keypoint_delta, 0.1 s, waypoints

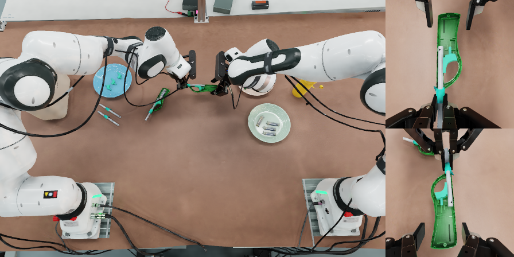R 76 965 536, -55 83 2, 7 2 100, 61. L -56 963 549, 24 97 0, 0 0 -100, 12. Camera 1050, -2 95 32, 100 2 0

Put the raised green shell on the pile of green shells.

R492507500500502499502499508 L500500500500500512500500489
